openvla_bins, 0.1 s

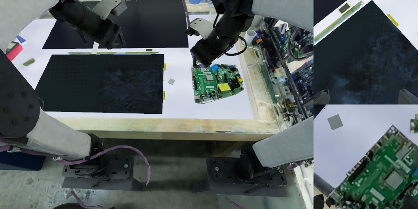R 147 -143 527, -15 26 95, 76 -59 28, 62. L -129 -203 520, 41 6 91, 74 56 -37, 55. Camera 549, -4 -49 -87

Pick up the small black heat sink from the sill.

117 131 139 124 123 116 151 128 128 128 128 128 128 157
